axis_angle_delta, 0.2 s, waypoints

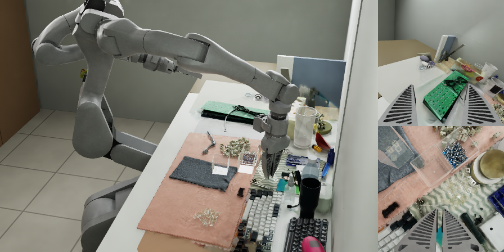R 392 -353 30, -4 5 -100, 86 50 -1, 11. L 207 250 165, 92 -2 -39, 12 -94 32, 119. Base. Camera -75 -1878 1071, 10 87 -48, 99 -12 0

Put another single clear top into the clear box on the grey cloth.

right position: -1.0 -0.2 1.9; rotation: -0.18 0.04 -0.98 4.2; gripper: 0.8
left position: 0.0 0.0 0.0
base: 0.0 0.0 0.0
